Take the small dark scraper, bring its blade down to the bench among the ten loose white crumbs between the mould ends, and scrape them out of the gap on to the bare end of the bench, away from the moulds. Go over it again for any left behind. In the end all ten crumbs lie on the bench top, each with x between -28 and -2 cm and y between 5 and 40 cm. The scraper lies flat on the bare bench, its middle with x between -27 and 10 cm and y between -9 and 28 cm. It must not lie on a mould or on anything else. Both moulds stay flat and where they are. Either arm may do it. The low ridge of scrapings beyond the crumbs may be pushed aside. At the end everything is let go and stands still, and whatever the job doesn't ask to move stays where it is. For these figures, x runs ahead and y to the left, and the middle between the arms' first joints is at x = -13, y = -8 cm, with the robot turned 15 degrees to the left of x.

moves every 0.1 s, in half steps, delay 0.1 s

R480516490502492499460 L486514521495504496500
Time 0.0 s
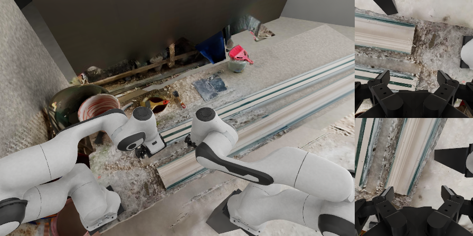C558 R526731341500600497576499435085e618647267 L469733343499600497419497441085e375645274

R461532483504484499460 L473528544491508495500
R453540476506480500460 L465536555488510492500
R440558468502474499464 L459548563487512494500
R433570464499470498479 L456558564487512496500
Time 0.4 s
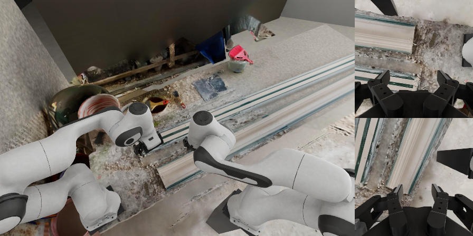C558 R522732340499600501579502439048e617646268 L466735348503600493418498443085e375645276

R428574462497468497489 L456562564488514497500
R424578461497466497500 L458564565488514497500
R420578460495466496500 L458564565488514499500
R420578458495466496500 L458564565488514499500
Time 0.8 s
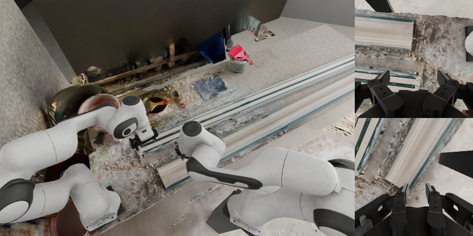C558 R513740335499600503587502451032e612643273 L460741356507599486414499448085e378642281

R440560468495476496500 L469548549492510500500
R438556470494476498500 L471546550492510500500
R432554468494474498500 L472546552492510500500
R423560465494468498500 L471552558490512497500
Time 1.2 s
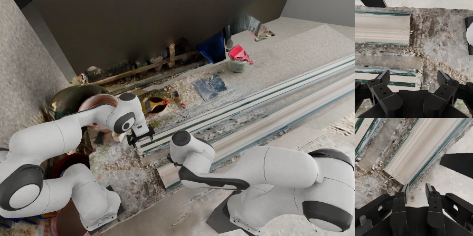C558 R504749331500600503593501463032e603640279 L455748363508598481412498452085e383640288

R438550470494476498500 L478544548492508498500
R434556468494474498500 L478548548490508497500
R430560467494474498500 L480550546488508497500
R421564463494470498500 L479554550487510496500
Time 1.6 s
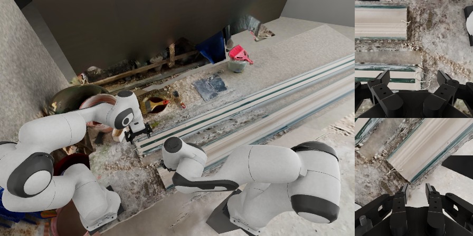C558 R496755327499600502597501475032e595639284 L451754370509597477410498456085e387639294

R436554469495476496500 L486544542488508497500
R432558468495476496500 L486548542490508497500
R430560469497474497500 L488550542490508497500
R422566467497468497500 L485554546489508495500
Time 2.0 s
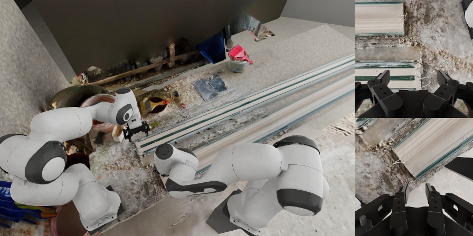C558 R488761322499600501599501487032e585638289 L447760375510596472408498460085e394638301

R439556474497474497500 L489544537490506497500
R437560473499474498500 L489546538490506497500
R432564474499472498500 L491546539490508497500
R425568472501468498500 L488550540491508495500
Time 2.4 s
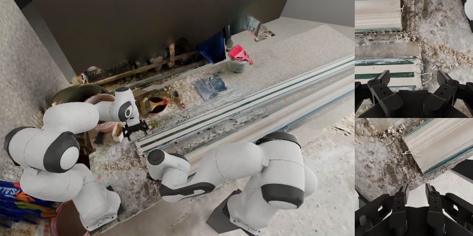C558 R479768318499600500600501498032e574640293 L444765380511594468407499463085e401638308

R440558476501474496500 L491542531492506498500
R440566476501472496500 L489544530492506498500
R440574478501470496500 L489544530490506497500
R440576478501468498500 L489542532490506497500
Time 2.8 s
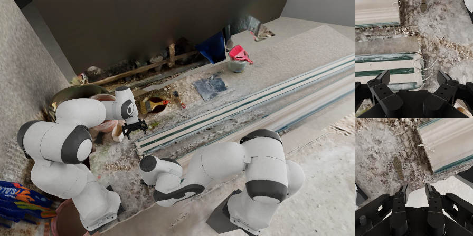C558 R471775314499600500599501511032e564643296 L442771384512593465406499465085e408640314

R443582480501470498500 L484544533490506497500
R451580482501472498500 L485542531490506497500
R458574486501474498500 L486538525490506497500
R468560489501480498500 L490530520490504497500
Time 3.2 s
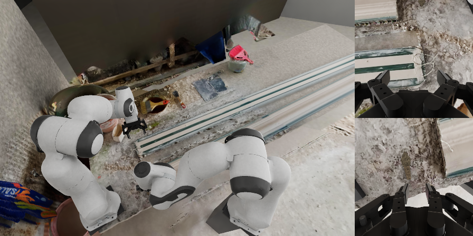C558 R465784311499600500597501523032e555647299 L440776388512592463405500468085e414642320

R473550492501482498500 L493524517492502498500
R477542493501484498500 L496520513493502496500
R479538494501484498500 L497516512493502496500
R481536494501486498500 L498516508493502496500
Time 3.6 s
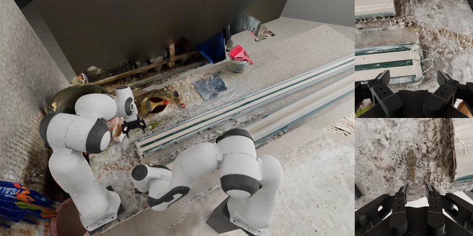C558 R462790310500600500595500530032e549650301 L438779390512591461405499469085e418644324

R483536495500488500500 L500516508495502496500
R485532496502490501500 L500514506495502496500
R487532496502490501500 L500516506495502496500
R487532496502488499500 L500516506495502496500
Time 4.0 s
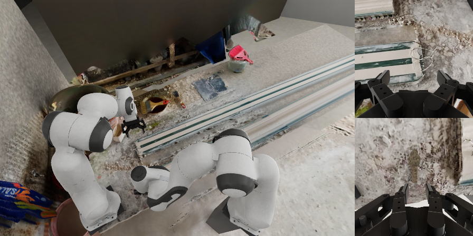C558 R460793309500600499594501533032e546652302 L437780391512591460405499470085e420645325

R488530497501490498500 L502514507495500496500
R490524497501492498500 L503512505495500496500
R490522499501494498500 L503510503495500496500
R492518500502494501500 L506510502495500496500
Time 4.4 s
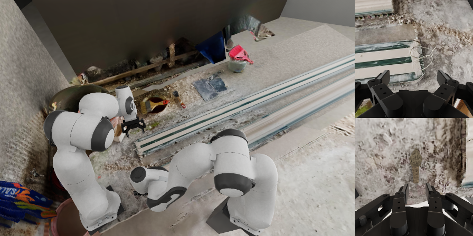C558 R460795309500600499594500535032e545653303 L437780392512591460405499470085e420645326

R492516500502494501500 L506508502495500496500
R494516498502494501500 L506508502
R494516498 L504508501
R496512501 L501508502
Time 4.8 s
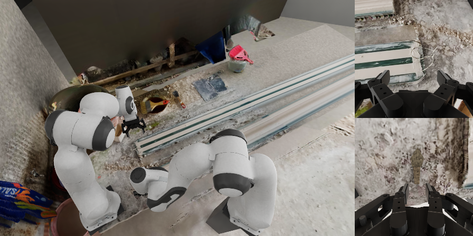C558 R460795309500600500593500537032e544653303 L437781392513590459405500470085e421646327

R495506503 L500504500
R499502504
R499498504
R501496502 L501496498
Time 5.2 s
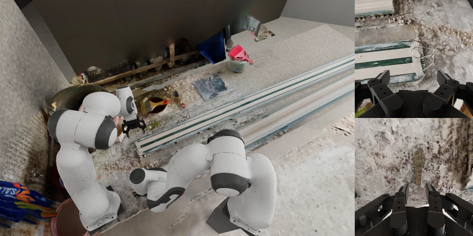C558 R459797309500600500593500538032e543654303 L437782392513590458405499470085e422647328

R502496501 L501496498
R502496501
R502496501
R502496501
R502496501
R502496501
R502496501
R502496501
R502496501
R502496499
R502498499
R504498499
R504500499
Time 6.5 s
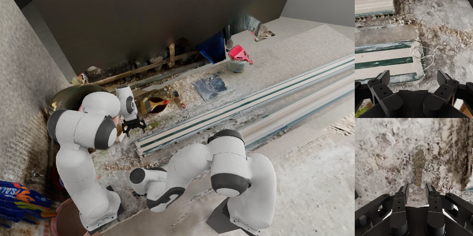C558 R458797309499600500593500538032e543654303 L438781393513590458405500470085e422647328

R504500499
R504500499 L499502496
R504500499
R504500499
R504500499
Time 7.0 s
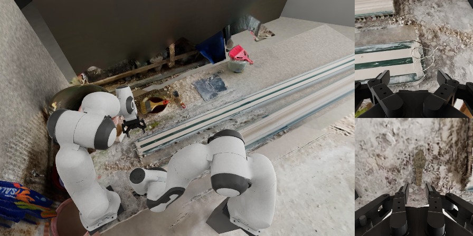C558 R458797309499600500593500538032e543654303 L437782392513590458405500470085e422646328

R504500499
R504500499
hold
hold
hold
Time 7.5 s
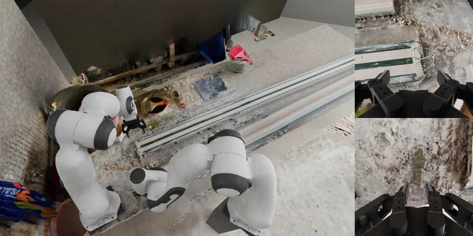C558 R459797309500600500593500538032e543654303 L438781392513590458405500470085e422646328

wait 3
R499508504499502498500
R497516510499504498500
R497522510
R498528508
R497530503
R494532500
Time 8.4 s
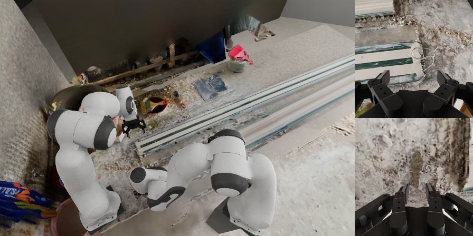C558 R460797310500600501593500537032e543654303 L438781392513590458405500470085e422646328

R492532500
R490528499
R485526500
R484524499
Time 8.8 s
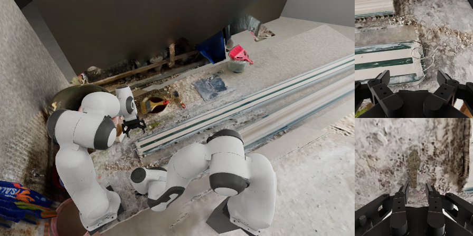C558 R461799310502600500593498537032e542655304 L438781392513590458405500470085e422646328

R484524499
R483524501
R483522501
R483522501
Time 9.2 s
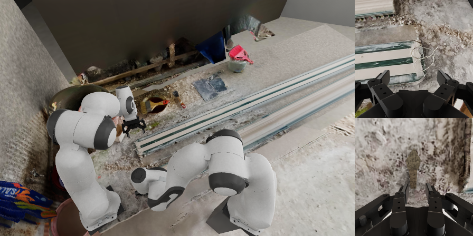C558 R461800310502600500593498537032e541655304 L438782392513590458405500470085e422646328

R481522501
R481520501
R484518499
R483514501
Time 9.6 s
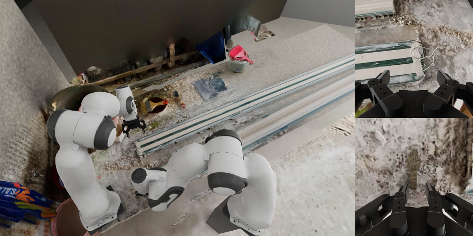C558 R461801310501600500593499537032e541656304 L438782392513590458405500470085e422646328

R483512501
R485510502
R489508501
R494504500
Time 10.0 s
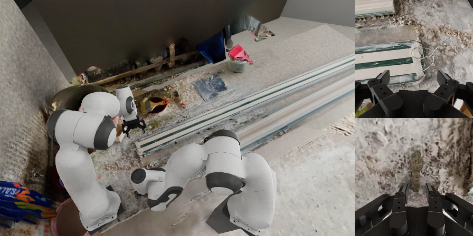C558 R459803310501600500593499537032e539657305 L438782392513590458405500470085e422646328

hold
hold
R502496499
R502496499
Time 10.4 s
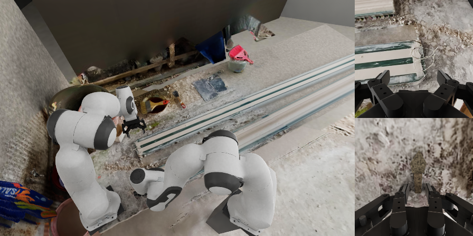C558 R458803310501600500593500536032e538658305 L438782392513590458405500470085e422646328

R502496499
R502496501
R504496501
R504496501
R504496501
R504496501
R504496501
R504496501
R504496501
R504498501
R504498499
R504500499
R504500499
R504500499
R504500499
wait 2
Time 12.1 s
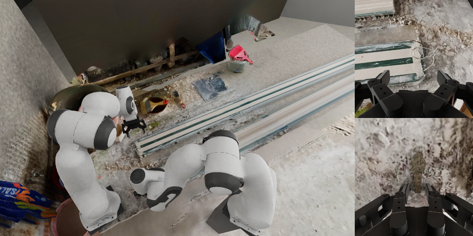C558 R459803310501600500593499536032e539658305 L438782392513590458405500470085e422646328

hold
hold
hold
R500500500500500500469
R500500500500500500469
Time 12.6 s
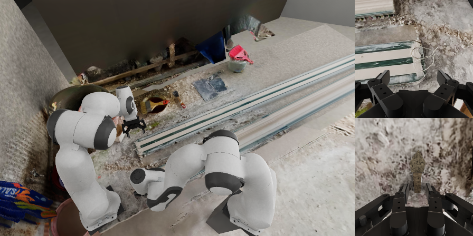C558 R459803310501600500593499536031e539658305 L438782392513590458405500470085e422646328

R500500500500500500470
R500500500500500500485
R500500500500500500486
R500500500500500500486
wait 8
R500482500
R500462500
R497442510498490499490
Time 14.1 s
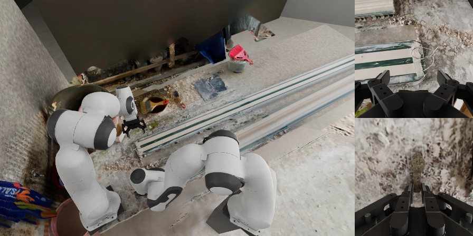C558 R459802310500600500593500536014e539657305 L438782392513590458405500470085e422646328

R497426518498480499490
R496438530496464499490
R493458540496452499490
R489480545495446496490
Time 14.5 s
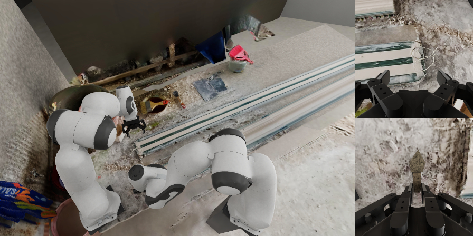C558 R458793314500600502589500546014e544654304 L438782392513590458405500470085e422646328

R485496546495444496490
R478502546495442496490
R472504546495440496490
R468508547495440496490
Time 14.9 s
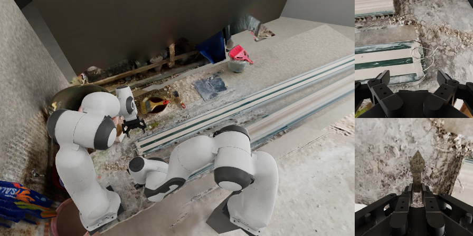C558 R458790321500600502573499568014e546653307 L438782392513590458405500470085e422646328

R465510548495440496490
R463512548495440496490
R463512548494440498490
R466512546494440498490
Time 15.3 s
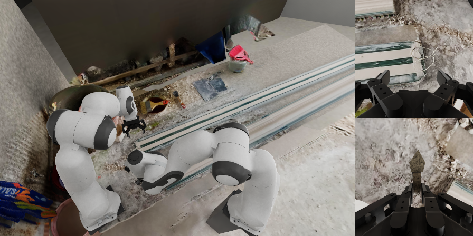C558 R456789329500600502551498586014e546654311 L438782392513590458405500470085e422646328

R470512547494440498490
R476512547495440496490
R478510546495440496490
R483510543494440498490
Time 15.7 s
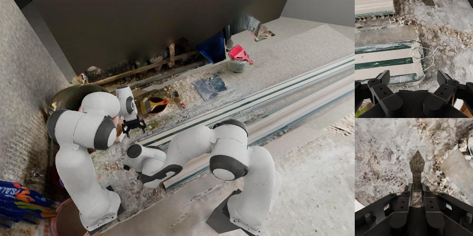C558 R454789337501600502523498597014e546656315 L438782392513590458405500470085e422646328

R488510542494440498490
R494512542494442498490
R498512543494442498490
R503512540494440498490
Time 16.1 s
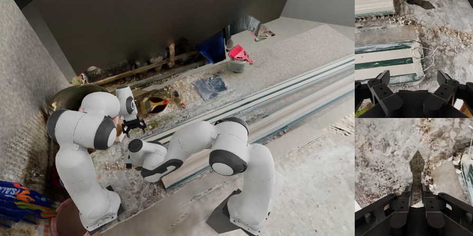C558 R455789344501600503495497600014e547657319 L438782392513590458405500470085e422646328

R505510541494440498490
R510510538494440498490
R514510537494440498490
R521512535494440498490
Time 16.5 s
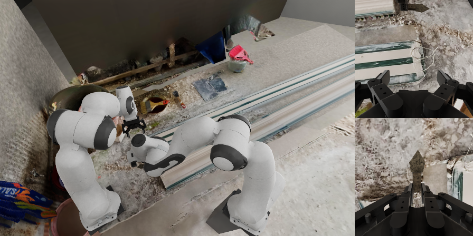C558 R458789351501600503466497594014e549657323 L438782392513590458405500470085e422646328

R525512534494440498490
R528514531494440498490
R528512531494440498490
R528510531494440500490
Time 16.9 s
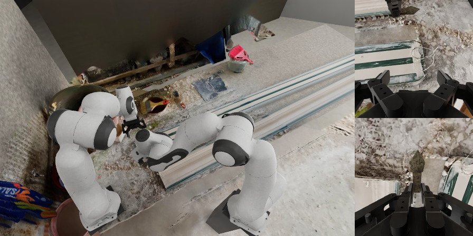C558 R463790357501600503440498580014e552657326 L438782392513590458405500470085e422646328

R528510531496440501490
R528508533496440501490
R528508533496440501490
R528506533495440503490
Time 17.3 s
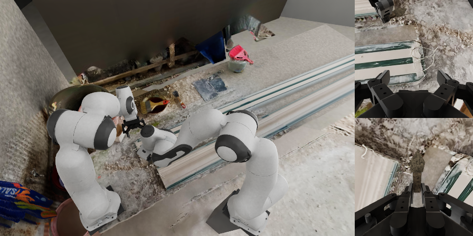C558 R469790363502600503420500560014e556657329 L438782392513590458405500470085e422646328

R526506532495440503490
R526506532495440503490
R526504532494440505490
R521512529494446505490
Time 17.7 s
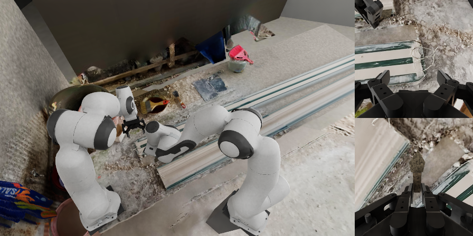C558 R475791369503600503406502534014e559656331 L438782392513590458405500470085e422646328

R516518525496454505490
R509522519496462505490
R501522511496470505490
R491526502494478507490
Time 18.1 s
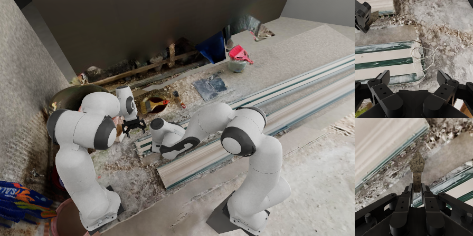C558 R480792374503600504401502513014e562657333 L438782392513590458405500470085e422646328

R486528498494486507490
R482530497494490507490
R484530497494492507490e505528539
R484532499494494507490e505530541
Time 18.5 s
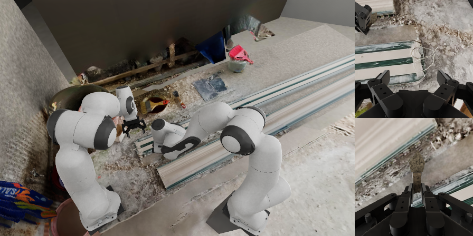C558 R481794374503600503400503507014e562658335 L438782392513590458405500470085e422646328

R483526501494496507490
R481520501494500507490
R479514502496500507490
R477508502496500507490
